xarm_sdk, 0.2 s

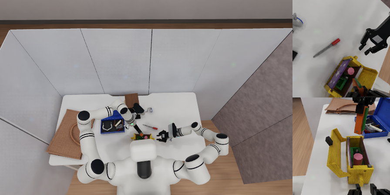R 274 -115 82, 4 72 -69, 100 -5 0, 24. L 287 26 183, -15 -29 -94, -79 -54 30, 12. Camera -106 12 1395, 49 -3 -87, -3 -100 2
right.set_servo_cartesian([273.8, -114.9, 81.8, 179.9, -46.2, 87.0])
right.set_gripper_position(328)
left.set_servo_cartesian([287.1, 26.1, 183.1, 162.5, -8.6, -53.1])
left.set_gripper_position(161)

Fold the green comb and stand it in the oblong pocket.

right.set_servo_cartesian([275.2, -116.1, 81.1, 179.6, -46.0, 87.2])
right.set_gripper_position(329)
left.set_servo_cartesian([284.3, 27.6, 178.4, 166.9, -7.5, -62.1])
left.set_gripper_position(0)
